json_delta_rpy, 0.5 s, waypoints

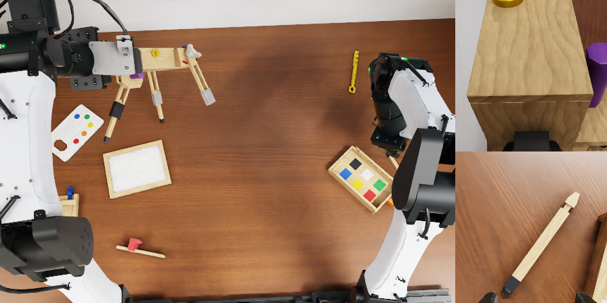R 340 -380 78, -28 -42 -87, -83 55 0, 36. L 460 228 291, 52 -34 -79, -84 -4 -53, 14. Camera 27 32 896, 37 -2 -93, -5 -100 0

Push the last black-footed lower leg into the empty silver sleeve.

{"right": {"position": {"x": -11.3, "y": -16.0, "z": -50.5}, "rotation": {"roll": -0.1, "pitch": 0.1, "yaw": -0.2}, "grip": 0.39}, "left": {"position": {"x": 0.0, "y": -0.2, "z": 0.1}, "grip": 0.00}}
